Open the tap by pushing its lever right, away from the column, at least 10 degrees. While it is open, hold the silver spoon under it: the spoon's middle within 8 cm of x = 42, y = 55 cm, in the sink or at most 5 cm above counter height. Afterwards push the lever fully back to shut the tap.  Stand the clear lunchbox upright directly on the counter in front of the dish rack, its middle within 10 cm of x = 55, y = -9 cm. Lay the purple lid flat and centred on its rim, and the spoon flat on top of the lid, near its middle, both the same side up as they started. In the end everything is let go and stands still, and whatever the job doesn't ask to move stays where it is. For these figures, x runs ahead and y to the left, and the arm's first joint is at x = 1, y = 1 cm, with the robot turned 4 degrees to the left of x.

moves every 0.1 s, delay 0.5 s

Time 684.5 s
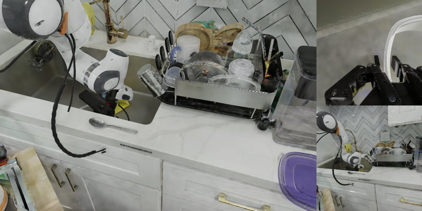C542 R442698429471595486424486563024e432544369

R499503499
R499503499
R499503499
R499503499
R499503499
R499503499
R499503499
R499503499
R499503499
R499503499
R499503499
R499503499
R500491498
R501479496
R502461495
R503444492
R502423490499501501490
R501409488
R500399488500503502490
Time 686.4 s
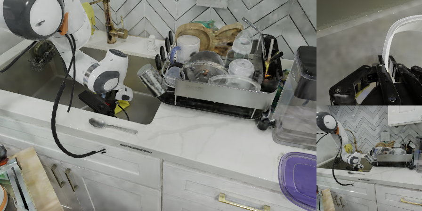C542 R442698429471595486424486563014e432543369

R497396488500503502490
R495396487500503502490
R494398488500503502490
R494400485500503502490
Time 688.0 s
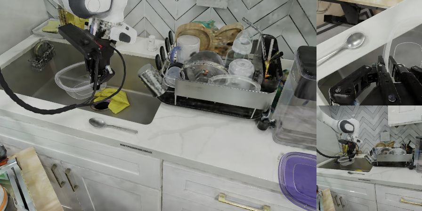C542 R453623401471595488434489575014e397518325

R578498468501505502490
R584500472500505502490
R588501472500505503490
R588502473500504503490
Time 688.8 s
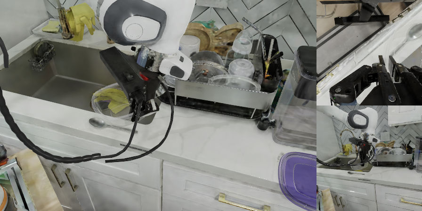C542 R488621367470595497451487586014e404519323

R537519509502499504490
R526519513503498504490
R519518512504498504490
R512515510504498503490
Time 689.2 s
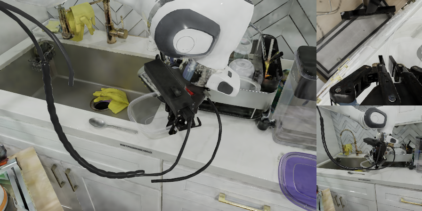C542 R512624358471596498457489589014e421522329

R509512508504498502490
R506510507505498501490
R505510507505498501490
R504509507504499500490
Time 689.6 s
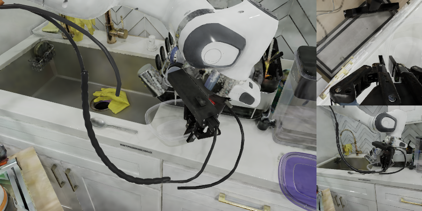C542 R522631358470595496458490590014e432527334

R504508506504499501490
R503508506504499501490
R503507506504499501490
R503507506504499501490
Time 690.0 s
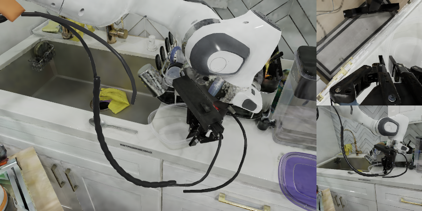C542 R524635359468595496458490590014e435529336

R503507506504499500490
R503507506504499500490
R503506505
R502505505
R502505505
R502505505
R502505505502499500526
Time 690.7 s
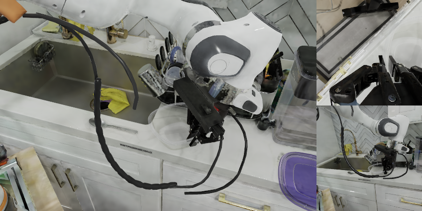C542 R524636359468595497457488590014e436530336

R502505505502499500526
R502504505502499500525
R500501504502500501516
R499497502502500501506
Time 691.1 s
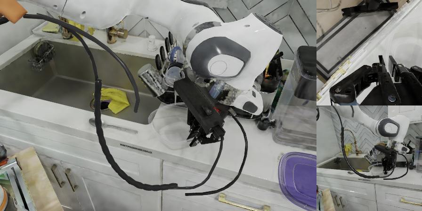C542 R524636359468595498457488589014e436530336

R500493500
R500493499
R499493500
R498495500
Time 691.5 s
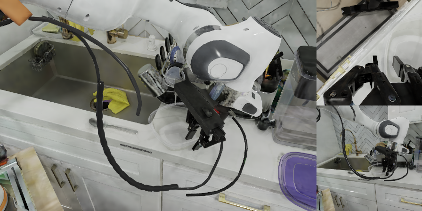C542 R525638360468595498457488589037e437530336

R496496500
R495497500
R496497499
R501487499
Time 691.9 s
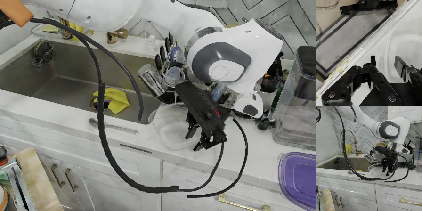C542 R525638360468595499457486589040e438531336

R505478499
R512465498501502499500
R518457497502504498500
R521462492507512494500
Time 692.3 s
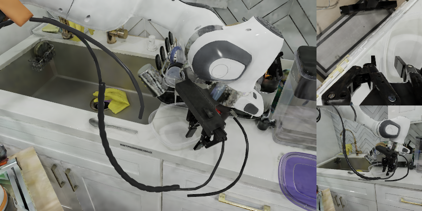C542 R525638360468595499457486589040e437530336

R523471488511520491500
R522484483514528489500
R522494480516532487500
R518502479517534487500
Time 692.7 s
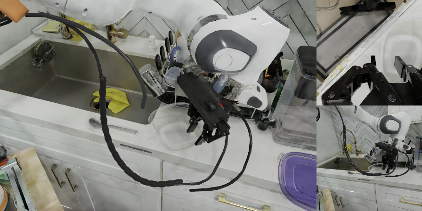C542 R526631360468595500457485589040e436530335

R514505480517535487500
R512505480517535487500
R511504480517535487500
R511503479518535487500
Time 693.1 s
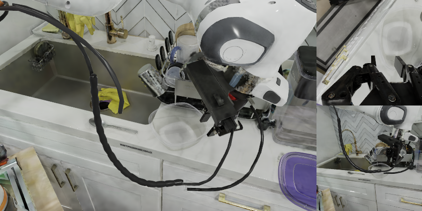C542 R534620358477596517471477593040e434528331

R511503477518535487500
R512505474517535487500
R512506472517534487500
R513507470516533487500
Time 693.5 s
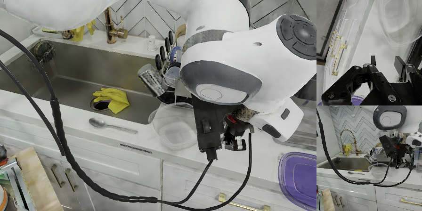C542 R542620352499592540497460592040e427524326

R513508468516533487500
R514509466516533488500
R515510465515533488500
R516511463515533489500
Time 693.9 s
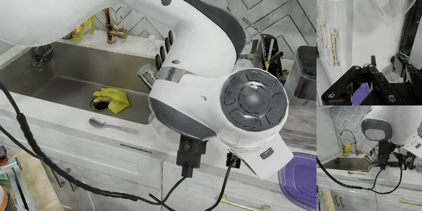C542 R548619347527580554521440577040e421522323

R518513462515533489500
R518516463513530491505
R518519464512528493505
R514519469508522495500
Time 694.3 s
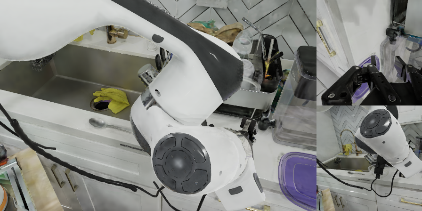C542 R555619340556562555533422553040e419521322

R511517476506517497500
R507514483503510499500
R504513488501505501500
R502511491
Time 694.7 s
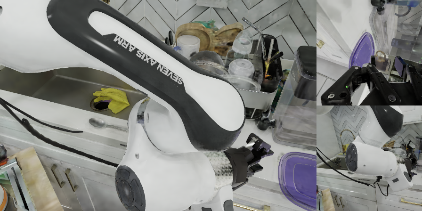C542 R562618332580542543534409525043e421522322

R502511492
R501512493
R501512494
R501512495
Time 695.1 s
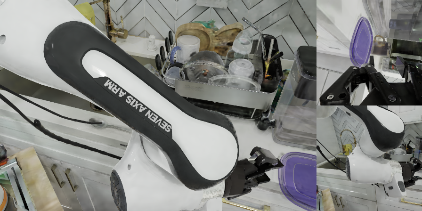C542 R565620327588534533532406511045e424523323

R501508497
R501505499
hold
hold
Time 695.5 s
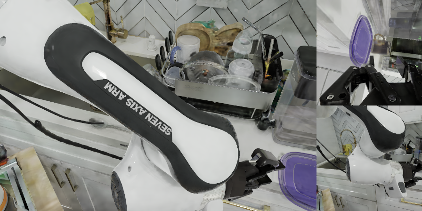C542 R565620326588534532532406511045e424523323

R499499501
R498499501
R498499500
R498499500
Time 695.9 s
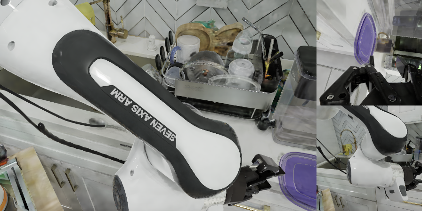C542 R565623324588536531534407511045e426524323

R498499500
R499498500
R499498500
R499498500
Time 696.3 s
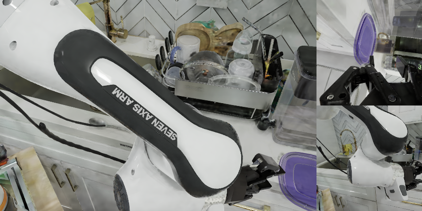C542 R566623325588536531534407512045e426524323

R499498500
R499498500
R499498500
R499499500
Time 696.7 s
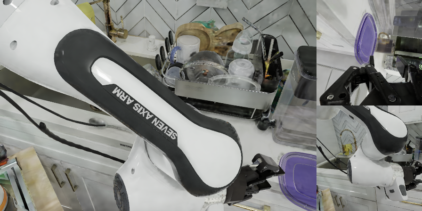C542 R566623325588536531534407512045e426524323

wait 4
R501509498501498496500
R503517496503496492500
R508533493506493486500
R511549488508491482500
R515560484509490479500
R518566484509489479500
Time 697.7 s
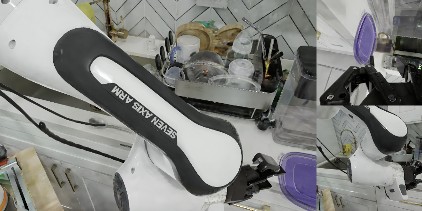C542 R566623325588536531534407512045e427524323

R524557490507491483500
R531546497505493487500
R538529506503495492494
R541516514502496494494
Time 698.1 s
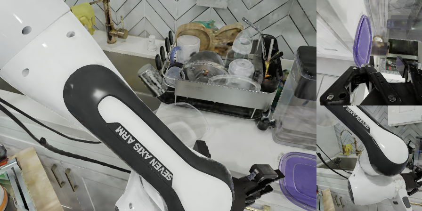C542 R567628324590522539520402507045e434527322

R538508515502497496493
R533505513502498498500
R522508507
R514510504
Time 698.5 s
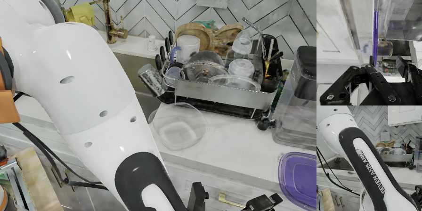C542 R571642320589504546504400502044e452540321

R508512502
R505512501
R504512501
R504511501
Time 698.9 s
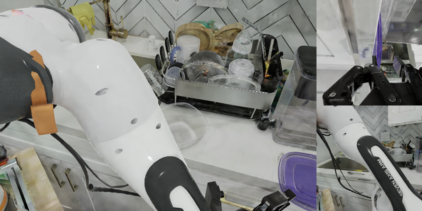C542 R581643324588500548499400502036e458546322

R504510501
R503507500
R502503499
R501500498
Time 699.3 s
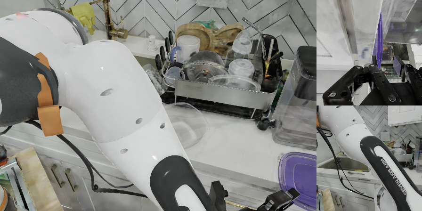C542 R583643324588500548499400502036e459547323

R500498498
R499498499
R499498500
R498499501
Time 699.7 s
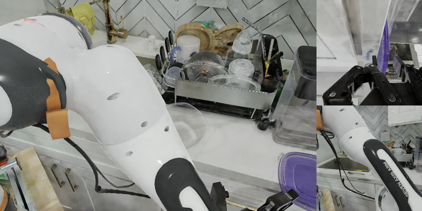C542 R583646325587501549501400500036e461549323

R498499501
R498499501
R498499501
R498499501
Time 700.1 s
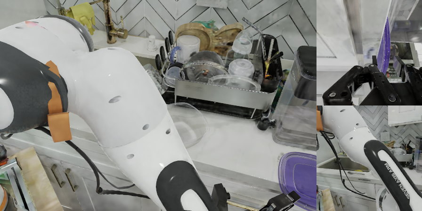C542 R584646324588500548501400500036e461549322

R498499501
R498499501
R498499501
R498499501
R498499501
R498499501
R498499500
R498499500499500500464
R498499500499500500464
R498499500499500500467
R498499500499500500478
R499499500499499500488
R499500500499499500489
R500500500499500500489
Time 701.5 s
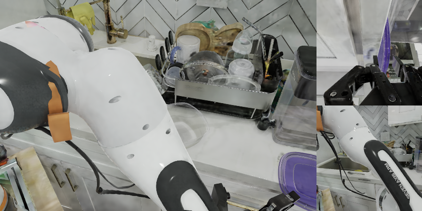C542 R584646324588500548501400500028e461549322

hold
hold
hold
hold
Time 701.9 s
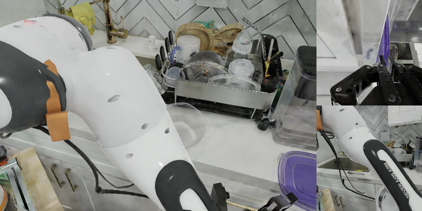C542 R584645325587500549501400500011e461549322

hold
hold
hold
hold
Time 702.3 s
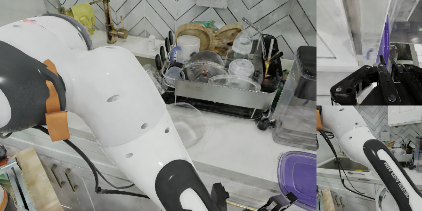C542 R583645325587501549501400500011e460548322

R497488499
R493477498
R488460496
R483448496
R472443500501497500490
R463443504502495501490
R445455515502490502490
R431465524503485502490
R420476532503480502490
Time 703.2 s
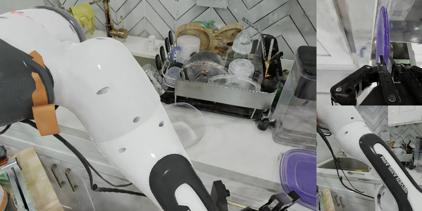C542 R583640323588500548500400501011e457545322

R414480537504477501490
R416484536504474501490
R419486535504472500490
R424488533505469500490
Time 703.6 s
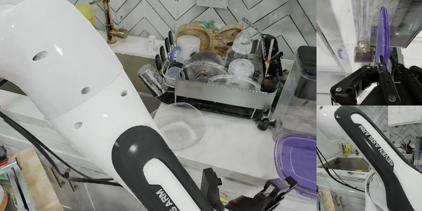C542 R573625324584501554499400503011e445534320

R428491532505468501490
R432494530504467502490
R435497530503467502490
R449504524503472502490
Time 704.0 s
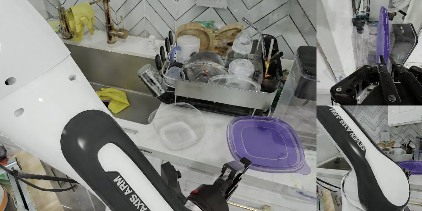C542 R549621335569503572500400504011e433527318

R463512519503478502490
R481520511503486501490
R493526507502491501490
R501521503502494501490
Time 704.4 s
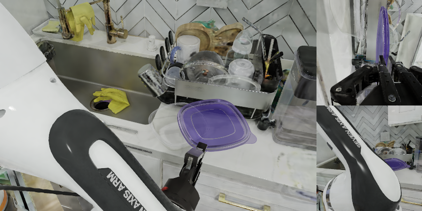C542 R526620346541502591499400503011e430525316

R504514501502496501490
R506506499502496500490
R506501498502497500490
R506499498503497500490
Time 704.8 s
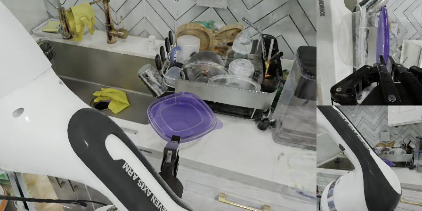C542 R513623352523502597499400502011e432526315

R505499498503497500490
R504500498502498501490
R503502498
R502501498
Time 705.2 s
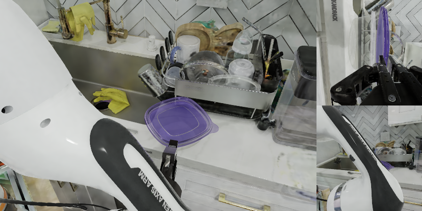C542 R512628353521502598500400502011e437529316

hold
hold
R500498500
R499498501
